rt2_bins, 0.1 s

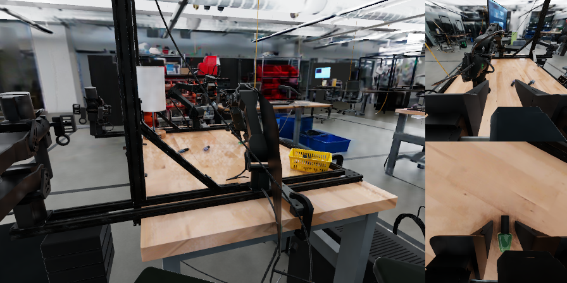R 179 65 18, 37 18 -91, 51 -86 3, 37. L 53 210 215, -1 -97 -25, -100 1 0, 45. Camera -321 -1032 351, 27 92 -27, 96 -28 0

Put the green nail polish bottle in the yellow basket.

0 128 128 128 128 128 128 149 128 128 128 128 128 128 108
